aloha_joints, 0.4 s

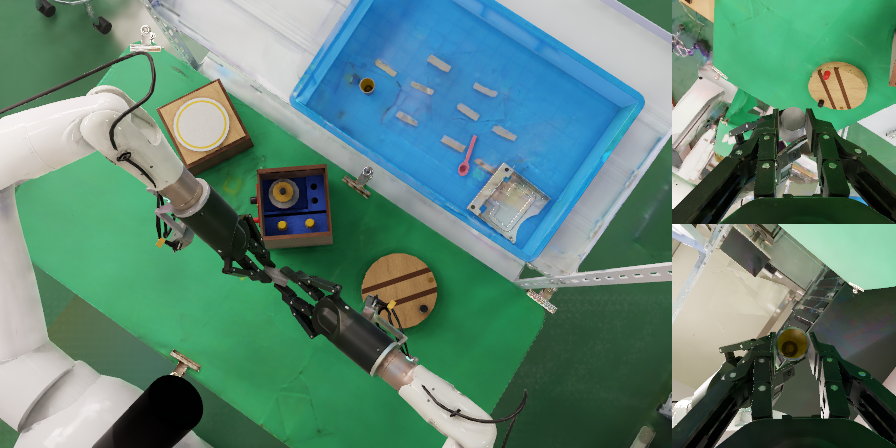R joints 89 -34 -68 71 -29 -75 141, 348 -7 327, 3 96 -28, -80 -14 -59, 29. L joints -144 53 104 -74 38 81 115, 339 26 338, -8 -59 -80, 83 41 -38, 24. Camera 329 -141 1539, 13 10 -99, 60 -80 0
[-2.513, 0.927, 1.811, -1.297, 0.669, 1.406, 2.003, 0.26, 1.562, -0.599, -1.181, 1.244, -0.508, -1.308, 2.459, 0.31]

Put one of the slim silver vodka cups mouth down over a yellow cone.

[-2.515, 0.925, 1.814, -1.301, 0.666, 1.404, 2.002, 0.12, 1.562, -0.599, -1.181, 1.242, -0.507, -1.310, 2.459, 0.53]
